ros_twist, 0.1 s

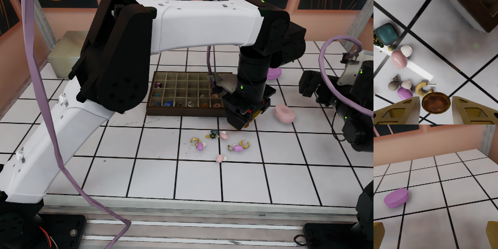R 362 -337 101, 97 -11 -23, -13 -98 -11, 93. L 254 -117 58, 3 -5 -100, 66 -75 6, 24. Camera -151 4 468, 69 3 -72, 3 -100 -1

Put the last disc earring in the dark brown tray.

right_twist: {linear: {x: 0.000, y: 0.000, z: 0.000}, angular: {x: 0.00, y: 0.00, z: 0.00}}
right_gripper: {position: 0.093}
left_twist: {linear: {x: 0.004, y: -0.006, z: -0.001}, angular: {x: -0.04, y: 0.00, z: 0.00}}
left_gripper: {position: 0.022}
